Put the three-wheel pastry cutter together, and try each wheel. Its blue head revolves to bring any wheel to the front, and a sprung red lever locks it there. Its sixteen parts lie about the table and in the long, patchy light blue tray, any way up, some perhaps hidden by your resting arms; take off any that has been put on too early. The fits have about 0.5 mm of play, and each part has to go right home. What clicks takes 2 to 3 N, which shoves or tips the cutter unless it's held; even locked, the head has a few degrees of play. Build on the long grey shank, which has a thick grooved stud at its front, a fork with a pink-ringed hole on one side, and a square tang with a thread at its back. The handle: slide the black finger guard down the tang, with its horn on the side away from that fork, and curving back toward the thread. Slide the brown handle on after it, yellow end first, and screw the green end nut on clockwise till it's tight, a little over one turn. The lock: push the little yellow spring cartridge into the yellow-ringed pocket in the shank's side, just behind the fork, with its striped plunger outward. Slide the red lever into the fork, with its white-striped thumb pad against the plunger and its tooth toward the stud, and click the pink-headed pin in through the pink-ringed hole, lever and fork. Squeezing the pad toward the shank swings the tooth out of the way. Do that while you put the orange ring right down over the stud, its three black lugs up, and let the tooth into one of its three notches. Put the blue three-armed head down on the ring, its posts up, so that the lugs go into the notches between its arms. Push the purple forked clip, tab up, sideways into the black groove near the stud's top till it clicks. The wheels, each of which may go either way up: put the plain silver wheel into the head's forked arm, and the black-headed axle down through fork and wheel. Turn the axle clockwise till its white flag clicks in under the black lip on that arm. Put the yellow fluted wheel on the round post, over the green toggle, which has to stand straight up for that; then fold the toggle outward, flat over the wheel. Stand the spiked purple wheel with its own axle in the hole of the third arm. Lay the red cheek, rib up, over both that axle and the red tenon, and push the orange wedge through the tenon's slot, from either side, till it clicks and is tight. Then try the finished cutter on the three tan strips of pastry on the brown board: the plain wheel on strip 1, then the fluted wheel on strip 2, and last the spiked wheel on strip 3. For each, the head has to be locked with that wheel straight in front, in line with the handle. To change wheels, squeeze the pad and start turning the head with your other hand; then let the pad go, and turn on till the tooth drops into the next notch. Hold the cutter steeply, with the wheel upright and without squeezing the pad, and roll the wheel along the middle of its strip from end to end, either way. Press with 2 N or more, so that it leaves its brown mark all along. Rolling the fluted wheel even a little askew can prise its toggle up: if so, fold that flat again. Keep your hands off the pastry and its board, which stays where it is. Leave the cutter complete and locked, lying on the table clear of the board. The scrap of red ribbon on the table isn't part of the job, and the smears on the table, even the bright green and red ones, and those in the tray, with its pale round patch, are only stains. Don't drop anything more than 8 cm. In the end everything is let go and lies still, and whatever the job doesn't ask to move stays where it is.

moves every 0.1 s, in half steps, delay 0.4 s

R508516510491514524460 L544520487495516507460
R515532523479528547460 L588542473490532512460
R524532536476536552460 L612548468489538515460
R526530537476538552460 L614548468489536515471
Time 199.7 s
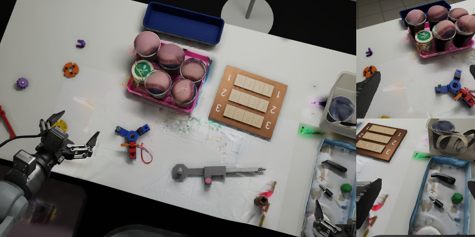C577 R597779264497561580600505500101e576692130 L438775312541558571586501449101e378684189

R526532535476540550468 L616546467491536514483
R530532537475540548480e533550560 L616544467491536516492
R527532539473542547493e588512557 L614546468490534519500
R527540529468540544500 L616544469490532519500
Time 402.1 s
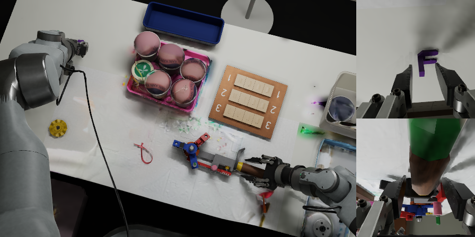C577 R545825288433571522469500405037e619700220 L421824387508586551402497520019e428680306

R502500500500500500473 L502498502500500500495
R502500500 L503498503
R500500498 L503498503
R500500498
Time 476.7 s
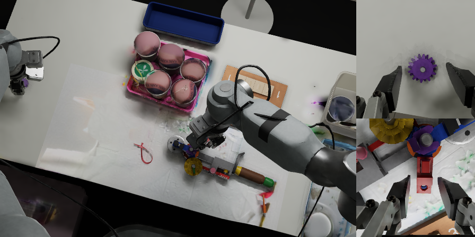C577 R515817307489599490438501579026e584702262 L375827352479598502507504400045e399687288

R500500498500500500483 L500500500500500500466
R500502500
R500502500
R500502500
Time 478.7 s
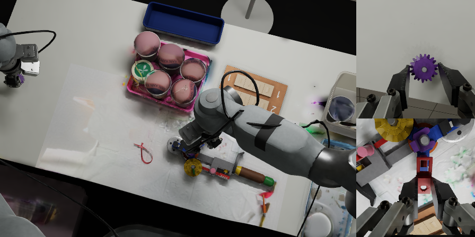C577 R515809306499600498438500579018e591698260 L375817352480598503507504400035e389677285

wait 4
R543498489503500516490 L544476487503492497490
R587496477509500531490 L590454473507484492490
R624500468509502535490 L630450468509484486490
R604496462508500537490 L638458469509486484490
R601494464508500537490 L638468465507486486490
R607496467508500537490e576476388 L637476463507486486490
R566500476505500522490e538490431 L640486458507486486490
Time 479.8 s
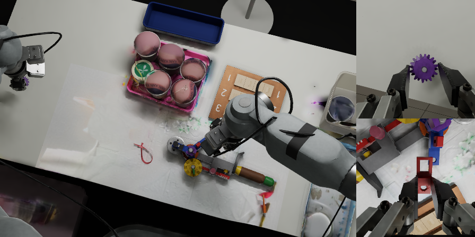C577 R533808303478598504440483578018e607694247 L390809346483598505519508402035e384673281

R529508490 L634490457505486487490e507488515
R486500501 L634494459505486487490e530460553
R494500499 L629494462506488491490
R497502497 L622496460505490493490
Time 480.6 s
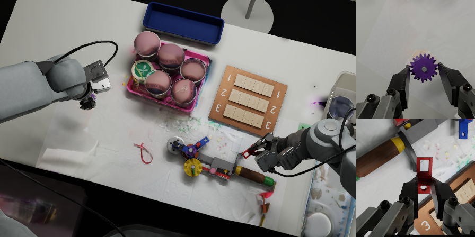C577 R549807298460591509445468577018e621690230 L439805332497599511543511410035e387667286

L634502457501486487490e559532537
L636504457501486487490e572526542
L629506462504486489490
L628510459503484487490
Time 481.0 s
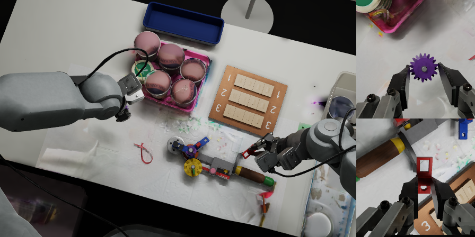C577 R549807298460591509445468577018e621690230 L463805324501599514553511416035e396670294

L631512454501484485490e583540527
L630512456501482485490e589538526
L620510466504484489490
L594522472502486489490
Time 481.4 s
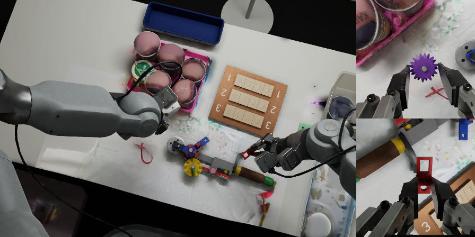C577 R549807298460591509445468577018e621690230 L489806316509598517564508423035e410677300

L577532476500488490490
L535552491501490496490
L512564498
L497544503
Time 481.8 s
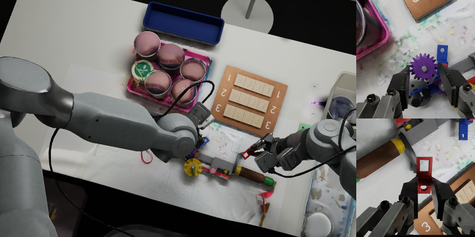C577 R549807298460591509445468577018e621690230 L514808308516597519572501431035e424686302

L495518503
L503500503
L503500503
hold
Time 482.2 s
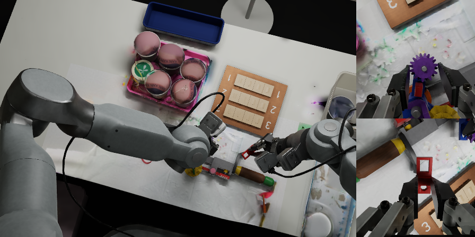C577 R549807298460591509445468577018e621690230 L518818306517596520575500434035e430693300

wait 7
L500502500
L500504498
L500510498
L500514498
L498512498
L496508499
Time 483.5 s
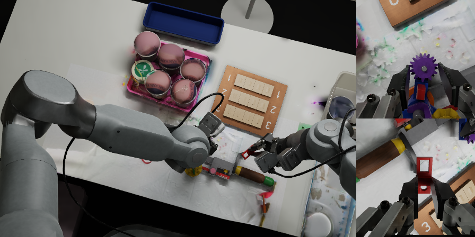C577 R549807298460591509445468577018e621690230 L518819307517596520575500434035e431694300

L498508498
L498508498
L498508498
L497506497
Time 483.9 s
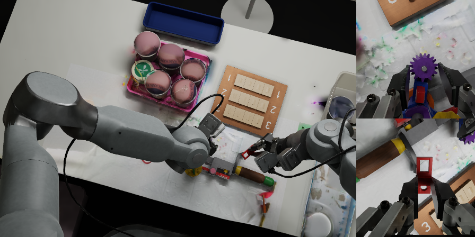C577 R549807298460591509445468577018e621690230 L519820307518596520575500434035e431695299

L497504497
L497502497
L497502497
L497502497
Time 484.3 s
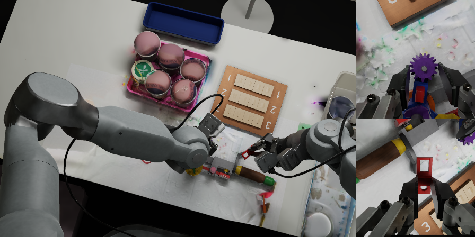C577 R549807298460591509445468577018e621690230 L519821307518596521575500434035e432695299

L497502497
hold
hold
hold
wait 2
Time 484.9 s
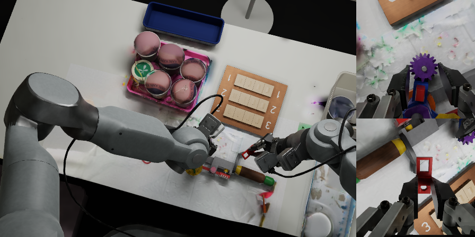C577 R549807298460591509445468577018e621690230 L518822307517596520575500434035e432695299

hold
L500500500500500500514
L500500500500500500510
L500500500500500500508
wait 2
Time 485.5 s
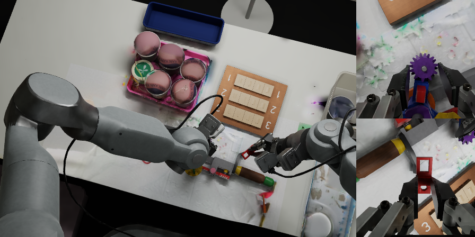C577 R549807298460591509445468577018e621690230 L518822307517596520575500434035e432695299

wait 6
L494468493
L489434486
L481438490506516489494
L476458493511530475494
R498500500 L448490495515542472500
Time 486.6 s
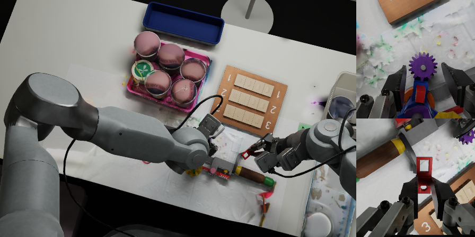C577 R549807298460591509445468577018e621690230 L517820306517596520575501434043e429694299

R497498503 L446502495518550470500
R452492512494502483490 L436508499517552472500
R409486523491502465490 L433512502513554475500
R360470534491496465490 L433512512513556477500
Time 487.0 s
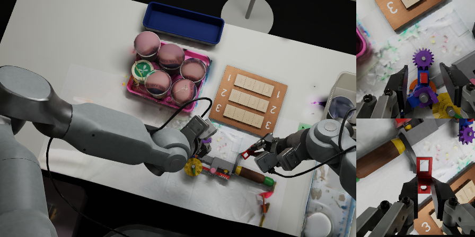C577 R549807298460591509445468577018e620691232 L514810305536591522560496420038e417686299

R376474532491498465490 L430512517512556479500
R400486531491500467490e382530601 L432514516508558482500
R414494530491500469490e378520589 L435514520507558484500
R451522521494502481490 L439512521503560485500
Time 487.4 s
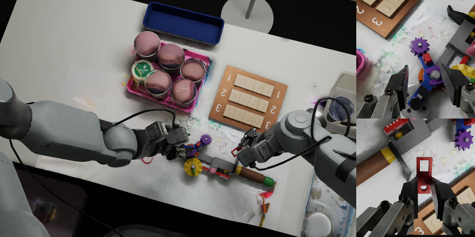C577 R531805301481598502441487579018e607696246 L503811303564576507516496401038e405679297

R484546514498502492490 L443512520501562484500
R517542503 L461514520502536491500
R507518496 L482516522504508501500
L497504503
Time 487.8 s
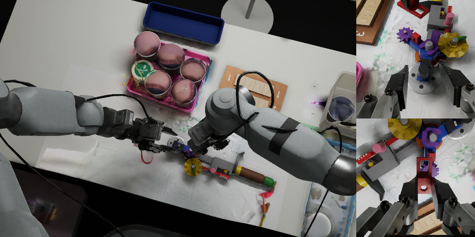C577 R514804306497600498438500579018e591700259 L494811303572567482478497403038e406680297

Le495504495
Le493504495
hold
hold
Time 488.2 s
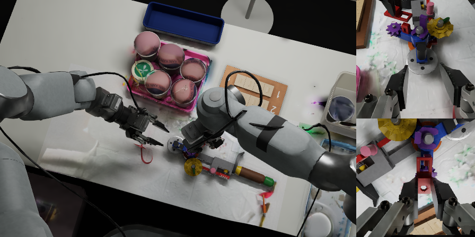C577 R516810306499600497440502580018e587701261 L489813306571565471463499407038e411683298

hold
hold
L511512496
L521522492501500504500
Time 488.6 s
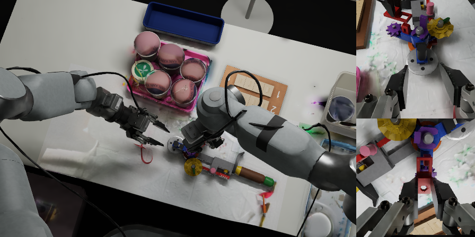C577 R516810306499600497440502580018e586701261 L489813306570565471462499407038e412684298

L525524491
L517512494e498518490
L511512496e493520485
L513510501
L512512499
L514512497
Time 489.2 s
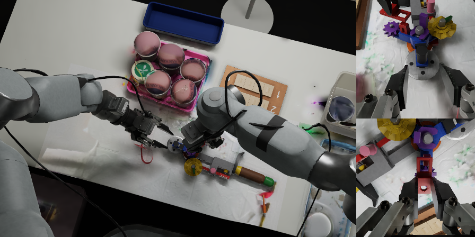C577 R516810306499600497440502580018e586701261 L492817304569566471462499408038e413687297

L512510499
L510510500e496516489
L511508502e493516485
L507502503
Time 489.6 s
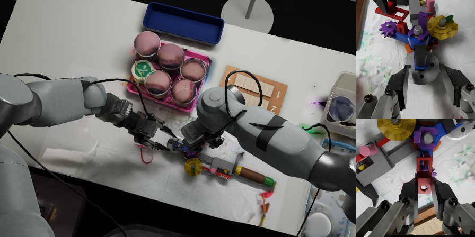C577 R516810306499600497440502580018e586701261 L494819303569566471462499407038e413690296

L501500504
L497502503
hold
hold
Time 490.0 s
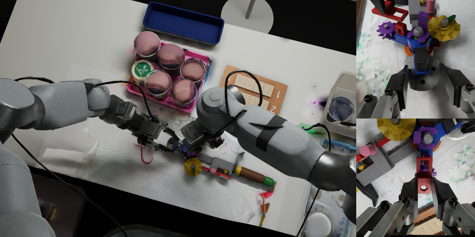C577 R516810306499600497440502580018e586701261 L496820303569566471462499407038e413692294

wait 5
L503498503
L501496504
L501496504500500500462
L503496503500500500462
L502498502500500500473
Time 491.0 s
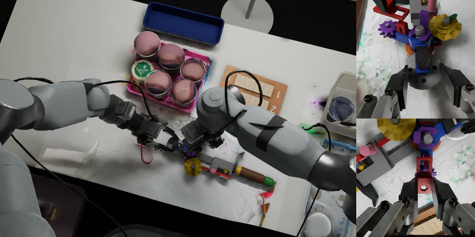C577 R516810306499600497440502580018e586701261 L496820303569566471462499407038e413692294

L502498500500500500484
L502498500500500500484
L502498500500500500484
hold
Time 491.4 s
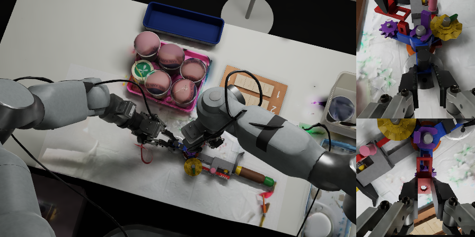C577 R516810306499600497440502580018e586701261 L496820304569566471462499407017e413692294

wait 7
R496504501502498500490
R492510502506498501490
R494510499
R498508492
R501504494
R501504496
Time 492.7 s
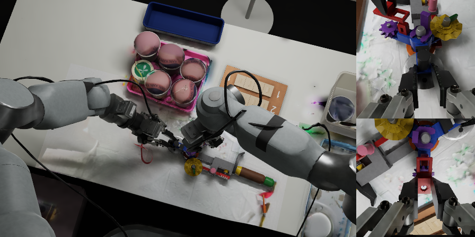C577 R516810307498600500439499579018e586702261 L496820304569566471462499407017e413692294

R501504496
R501502496
R501502494
R501502494
R501502494
R501504496
R501504496
R501504496
R501502496
R501502496
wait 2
R502504498
R501504496
R502508498
R502512500
R502516500
R500516498
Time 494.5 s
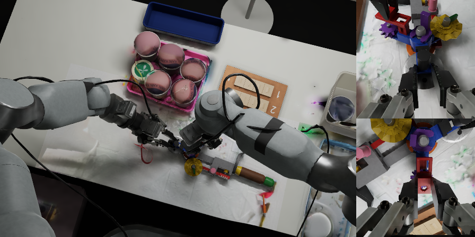C577 R515811306498600500439499579018e586702261 L496820304569566471462499407017e413692294

R500514500
R500512500
R500510500
R500508500
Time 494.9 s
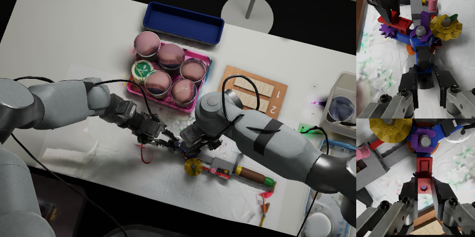C577 R515813306498600500439499580018e585703260 L496820304569566471462499407017e413692294

R500508500
R500508500
R500506500
hold
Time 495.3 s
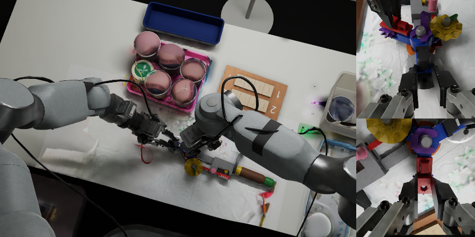C577 R515815306498600500439499580018e585704260 L496820304569566471462499407017e413692294

hold
hold
R500502500500500500514
R500502500500500500511
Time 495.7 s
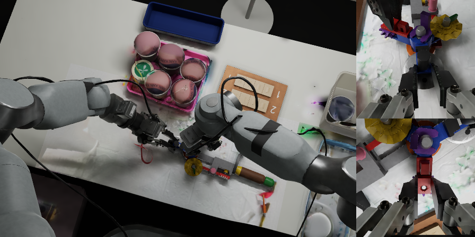C577 R515816306498600500439499579018e584704260 L496820304569566471462499407017e413692294

R500500500500500500509
hold
hold
hold
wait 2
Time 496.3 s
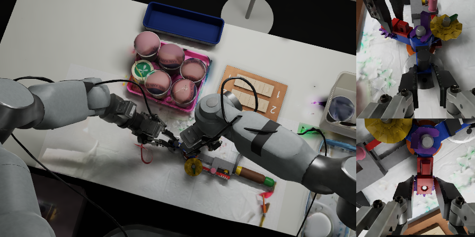C577 R515817306498600500439499579027e585704260 L496820304569566471462499407017e413692294

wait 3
R502458500
R502418500
R507422494508514509500
R514450481515526515500
R534490448519544523500
R533506434523556530500
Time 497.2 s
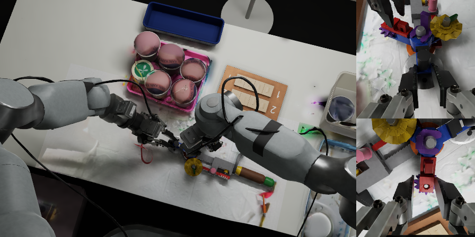C577 R516807306498600500441498581028e591703256 L496820304569566471462499407017e413692294

R542518419519560533500
R538516418518560535500e559536297
R542518419516564536500e536526294
R546520417512566536500
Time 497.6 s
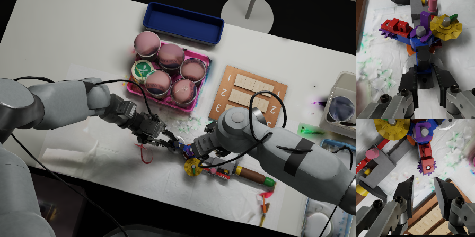C577 R523804301487598517467480592028e604703240 L496820304569566471462499407017e413692294

R552522417507566535500
R554522419506564536500
R556524419503564534500
R560526418503566532500e481472373
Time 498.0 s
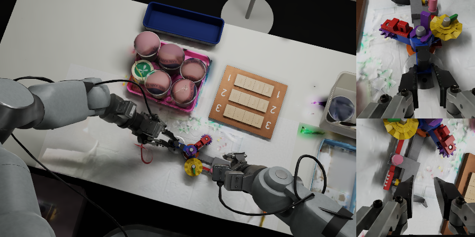C577 R533807285474588541524465591028e615706201 L496820304569566471462499407017e413692294

R560528418503566532500e474474385
R563532413501566533500
R564530415500566531500
R562530417500568531500
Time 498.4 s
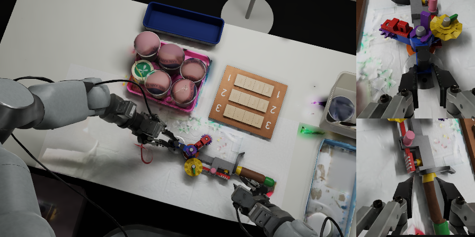C577 R542810274474579555564471571028e614702177 L496820304569566471462499407017e413692294

R560528416502568528500
R560528418502568528500
R537522443499540516500
R515514474498512502500e481500477
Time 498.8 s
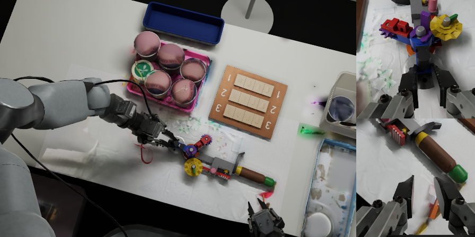C577 R553814260485572567595490531028e608698159 L496820304569566471462499407017e413692294

R508502498e490500490
R503502497
R503504493
R501504496
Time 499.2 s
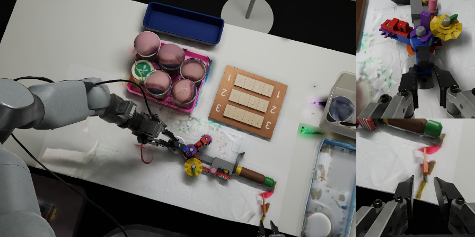C577 R560817250497570571600502502028e602697150 L496820304569566471462499407017e413692294

R501504496
R501504496
R501504496
R501504496
R501502496
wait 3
